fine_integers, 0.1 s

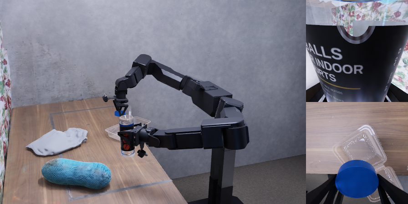R 560 -241 153, 9 5 -99, -1 -100 -5, 64. L 657 222 253, 71 -71 0, 71 71 0, 60. Base. Camera 988 1550 888, -31 -89 -34, -94 33 0
55954,-24127,15296,-30883,155,-1387,6440,65695,22157,25344,6076,14798,-6165,5974,0,0,0

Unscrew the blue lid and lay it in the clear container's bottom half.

55685,-24227,14467,-31103,1310,-1031,2362,65698,22155,25363,6076,14821,-6166,1864,0,0,1
